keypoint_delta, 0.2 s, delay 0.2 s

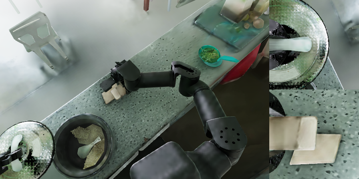R -67 950 389, 0 100 0, -63 1 78, 75. L -500 732 7, -9 93 36, 97 1 23, 24. Camera 1010, 0 93 37, 100 0 0

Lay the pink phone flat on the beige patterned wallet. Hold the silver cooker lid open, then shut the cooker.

R420519480474500534523499467 L493500499479500495525501506
